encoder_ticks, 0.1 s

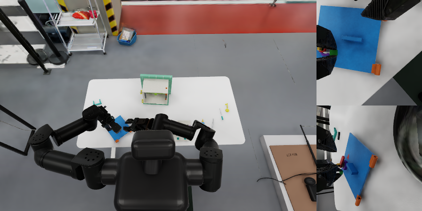R joints -45 -15 70 -105 134 -53 7, 374 216 88, 27 71 -65, -95 32 -4, 26. L joints -60 74 -84 -116 -24 5 -70, 367 315 49, 5 3 -100, -74 67 -1, 11. Camera -122 -30 1256, 49 1 -87, 1 -100 -1
1534,1874,2847,853,3575,1449,2126,26,1360,2887,1087,730,1773,2102,1256,11

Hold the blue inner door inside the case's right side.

1626,1890,2825,809,3573,1455,2264,26,1352,2885,1084,747,1753,2022,1263,0
